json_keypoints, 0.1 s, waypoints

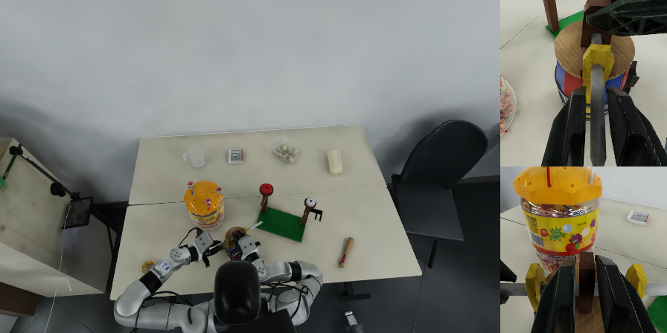R 269 17 183, 87 47 -15, 47 -88 0, 12. L 237 79 162, 41 -78 -48, -88 -47 1, 14. Camera -106 -13 1159, 57 -3 -82, -5 -100 0
{"right": {"points": [164.2, -39.2, 201.4, 261.2, 31.0, 183.3, 276.4, 2.5, 183.4]}, "left": {"points": [188.8, 171.9, 220.0, 222.3, 70.7, 162.4, 252.5, 86.7, 162.0]}}

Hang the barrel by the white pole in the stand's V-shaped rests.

{"right": {"points": [164.5, -39.2, 202.6, 262.3, 29.3, 183.5, 276.1, 3.4, 183.8]}, "left": {"points": [188.8, 172.2, 219.7, 222.2, 71.3, 161.4, 252.6, 87.4, 161.1]}}
